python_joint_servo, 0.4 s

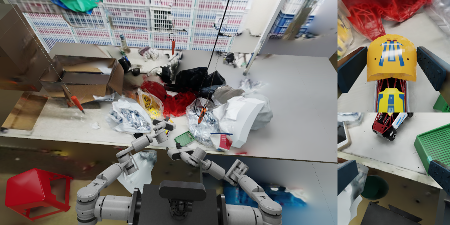R joints -51 95 31 -89 8 75 50, 468 28 80, 59 37 -72, 33 -92 -20, 94. L joints -135 -104 148 -55 -5 60 -44, 677 78 88, 61 -20 -77, -30 -95 1, 63. Camera -95 47 1376, 56 2 -83, 7 -100 2
right.servo_j([-0.889, 1.663, 0.549, -1.560, 0.144, 1.314, 0.878])
right.gripper.move(0.094)
left.servo_j([-2.352, -1.823, 2.589, -0.952, -0.080, 1.052, -0.767])
left.gripper.move(0.063)

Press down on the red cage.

right.servo_j([-0.804, 1.754, 0.339, -1.199, -0.189, 0.916, 1.180])
left.gripper.move(0.059)
